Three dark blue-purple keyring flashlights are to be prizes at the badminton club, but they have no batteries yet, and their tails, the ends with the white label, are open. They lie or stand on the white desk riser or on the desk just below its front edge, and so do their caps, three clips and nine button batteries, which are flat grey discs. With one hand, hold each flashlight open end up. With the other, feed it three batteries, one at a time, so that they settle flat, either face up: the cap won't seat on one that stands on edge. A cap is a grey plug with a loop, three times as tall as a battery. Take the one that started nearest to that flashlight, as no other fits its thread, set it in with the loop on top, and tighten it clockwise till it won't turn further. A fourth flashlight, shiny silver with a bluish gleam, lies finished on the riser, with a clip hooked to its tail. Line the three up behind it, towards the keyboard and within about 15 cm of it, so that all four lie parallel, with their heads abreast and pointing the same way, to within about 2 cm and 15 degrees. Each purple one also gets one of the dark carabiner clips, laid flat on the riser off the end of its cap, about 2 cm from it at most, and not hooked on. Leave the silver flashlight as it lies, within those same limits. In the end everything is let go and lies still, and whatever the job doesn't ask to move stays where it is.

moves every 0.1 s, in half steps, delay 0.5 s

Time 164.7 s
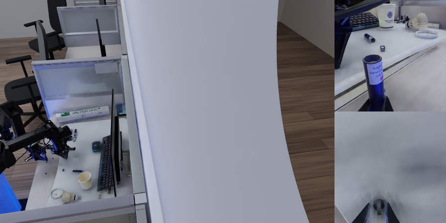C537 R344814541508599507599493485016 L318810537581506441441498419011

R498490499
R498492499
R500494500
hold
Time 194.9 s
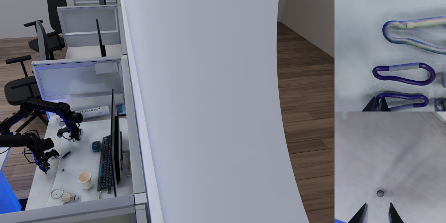C537 R315824524498600499569500428022 L354813580519598496484507598005

R498516499
R500512500
R498510499
R498508499
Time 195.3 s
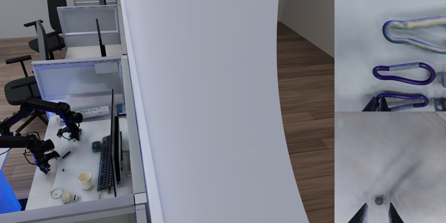C537 R315827524499600499569500428022 L354812580519598496484507598005

R500508500
R498506499
R498506499
R500504500
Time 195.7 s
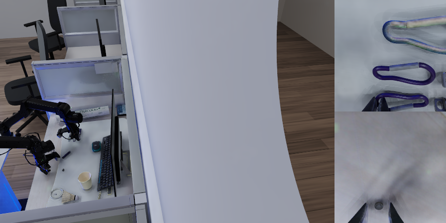C537 R315828524499600499569500428022 L354812580519598496484507598005

R500504500
hold
hold
hold
hold
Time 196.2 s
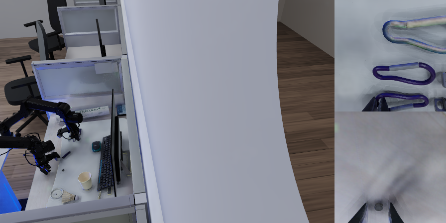C537 R315828524498600499569500428022 L354812580519598496484507598005

R500502500500500500478 L499500502500500500514
R500502500500500500478 L499500502500500500506
R501502496498500499491
R501502496498500499494
R501502496498500499494
R501502496498500499494
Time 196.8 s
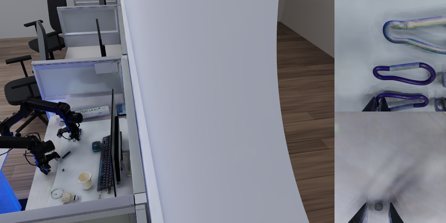C537 R315828524498600499569501428009 L354813580519598496484507598008

R501502496
R501490496 L499482502
R501478496 L496468502
R500456487498506499494 L492460491497484500500
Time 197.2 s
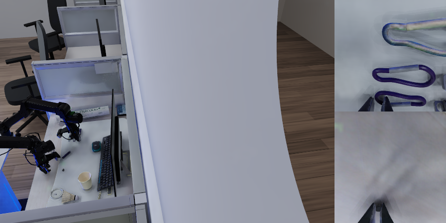C537 R315828524498600499569501428007 L354813580519598496484507598011

R499434484500510500494 L487462480495468504500
R496422472503514500494 L483476467492462504511
R493424460503514500494 L478496463492464507511
R492438458502512501494 L482502471494470505507
R490442457500512503494 L486494472495468504500
R488440453500514503494 L487492467493466502500
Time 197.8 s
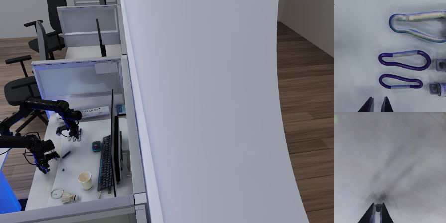C537 R315823523498600498568500426007 L354804579522598496476509597011

R487442457502514501494 L486496469493470502500
R486440456502514501494 L482502464492468504500
R487440455502512501494 L485494463492462501500
R488452466502508501494 L489490469493470500500
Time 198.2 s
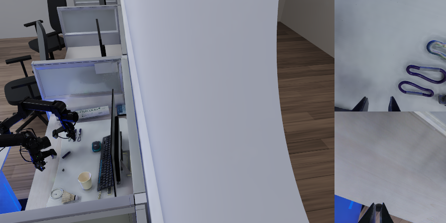C537 R315812515499600498562499421007 L351803573520598496457512590022

R491458473502508501494 L488492466493468500500
R490462477502508501494 L487494465491464498500
R491468483503506500494 L489496471493472500500
R493480492 L493498472493476500500
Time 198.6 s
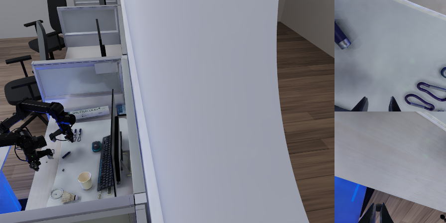C537 R314802506498600498555499416007 L348803566519598497440514579022

R496488499 L495504476494476501500
R494490501 L493508477496476502500
R494490501 L493508477496480502500
R494490501 L495510486498488503500
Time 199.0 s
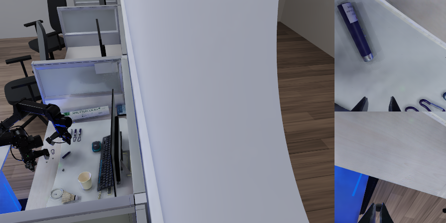C537 R314796502498600498550499414007 L346802560520598496427517566022

R494490501 L499514492498490503500
R497492500 L499518492499488504500
R499494502 L498522486499486504500
L497522485498486506500
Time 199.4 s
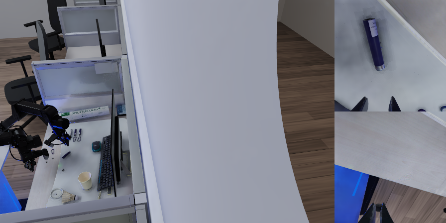C537 R314796501499600498550499414007 L345801556521598496419520555022

L497516490499490504500
L498512496499494504500
L497510498
L497510498
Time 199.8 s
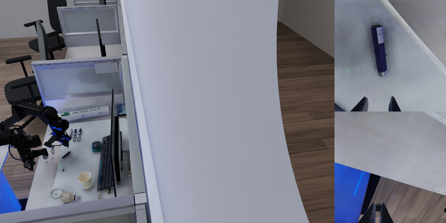C537 R313795502498600499550500413007 L345803554520598496415519549022

L497508498
L498506496
L500506497
L498504499
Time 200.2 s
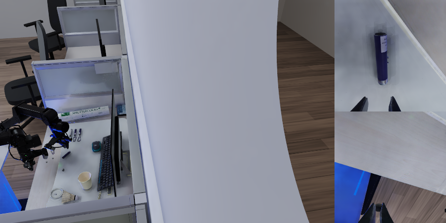C537 R313794502498600499550500413007 L345804553519598497413518545022

hold
hold
hold
hold
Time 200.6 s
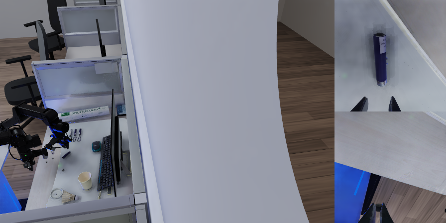C537 R313794502498600499550500413007 L345804553518598497412518545022

L504514495500504497500
L507524490500506497500
L514522488498508496500
L513512490498508496500
L506514495
L504518498
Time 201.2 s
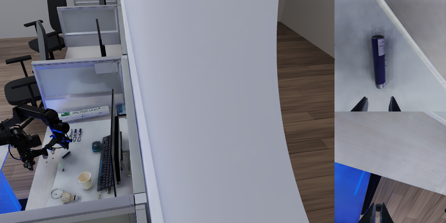C537 R313794502498600499550500413007 L344806553517599497412516545022

L503518500
L503516500
L504508498
L506502499
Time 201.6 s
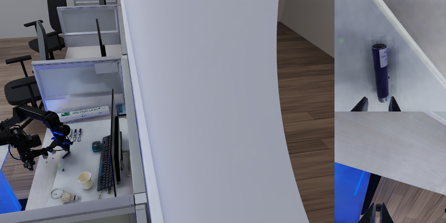C537 R313794502498600499550500413007 L346809552518598496414518548022

L504504501
L503504500
L503504500
L503504500
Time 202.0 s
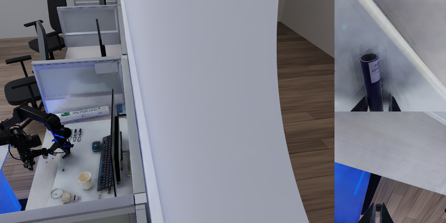C537 R313794502498600499550500413007 L346813551517598496414517548022

L503504500
L503502500
L503502500
L503504500
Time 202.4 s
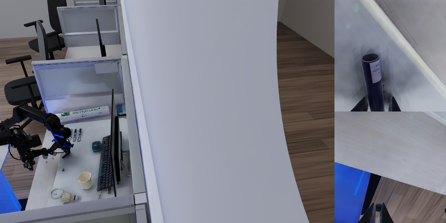C537 R313794502498600499550500413007 L346813551518598496414518548022

L503502500
hold
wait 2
L502504501500500500494
L502506501500500500494
